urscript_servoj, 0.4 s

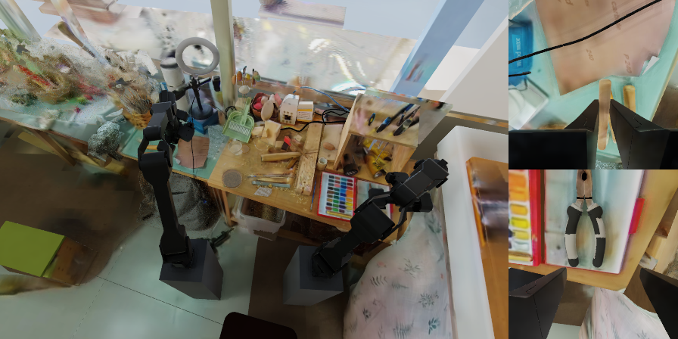R joints -50 96 71 -66 0 -49, 187 -455 171, 0 1 -100, -2 -100 -1, 69. L joints 12 129 101 -47 -5 115, 479 351 108, 24 14 -96, -95 23 -20, 7. Camera -196 -16 1039, 50 3 -86, 6 -100 0
servoj([-0.8732, 1.6706, 1.2431, -1.1481, -0.0048, -0.8506]) # right
rq_move(52) # right
servoj([0.2104, 2.2508, 1.7572, -0.8133, -0.0838, 2.0137]) # left
rq_move(233) # left

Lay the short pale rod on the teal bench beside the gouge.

rq_move(50) # right
servoj([0.3274, 2.2547, 1.7281, -0.7585, -0.0916, 1.9353]) # left
rq_move(255) # left
